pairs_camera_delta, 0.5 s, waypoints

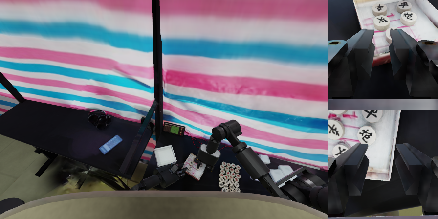R 218 335 819, -1 70 71, 86 36 -35, 29. L 114 344 843, 69 3 73, 58 57 -58, 16. Base. Camera 883, 0 -71 -70

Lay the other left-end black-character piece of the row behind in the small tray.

R: position x=+90 y=+78 z=-61 rotation rx=-0.2 ry=+7.7 rz=+7.7 grip=+6 | L: position x=-2 y=+3 z=+1 rotation rx=-0.6 ry=-0.3 rz=+0.2 grip=+1 | base forward=+0 left=+0 turn_left=+0.0
